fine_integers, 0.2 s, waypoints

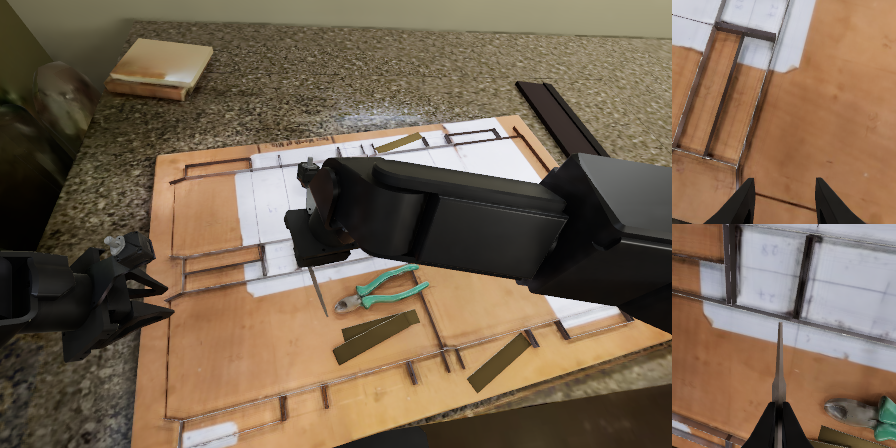R 456 101 111, -5 27 -96, 26 -93 -27, 4. L 406 302 112, 19 -50 -84, -91 -41 3, 33. Camera 284 110 506, 50 -11 -86, -9 -99 8
45592,10086,11051,-28377,-3851,260,372,40642,30171,11183,23074,-14741,6415,3261

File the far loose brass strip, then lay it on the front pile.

43444,13258,10214,-27933,-4021,513,0,42504,34639,12497,23696,-14379,6674,3398
